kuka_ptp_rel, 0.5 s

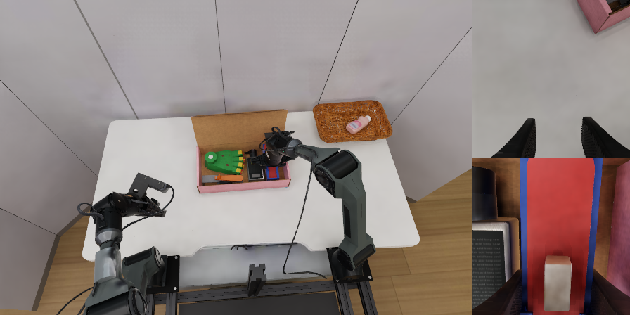R joints 30 121 -76 -11 43 36, 368 -112 44, 15 0 -99, 7 -100 1, 46. L joints 19 53 -29 -20 54 51, 184 303 178, 37 -17 -91, -40 -92 1, 35. Camera -147 23 1051, 48 0 -88, -4 -100 -2

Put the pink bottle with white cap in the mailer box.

R: PTP_REL {A1 -0.04, A2 -0.92, A3 -0.44, A4 0.48, A5 1.21, A6 -0.47}
R: GRIP(60.7)
L: GRIP(36.1)
